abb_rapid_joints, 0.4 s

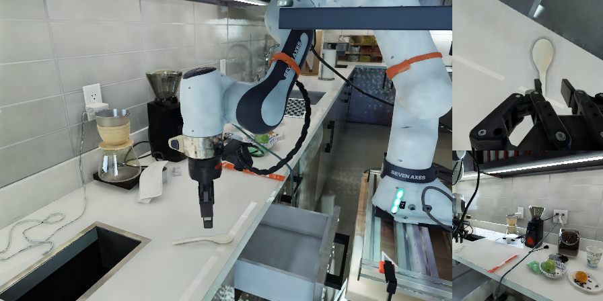R joints 3 28 39 -121 -24 140 29, 424 380 67, -4 2 -100, -47 88 3, 33. Camera 113 935 491, 40 -84 -36, -90 -43 0
MoveAbsJ [2.5,27.6,38.7,-121.4,-24.1,140.3,28.6], vmax, fine, tool0;
g_MoveTo 32.7;

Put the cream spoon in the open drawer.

MoveAbsJ [4.4,28.8,37.5,-117.5,-25.9,138.3,29.1], vmax, fine, tool0;
g_MoveTo 32.0;
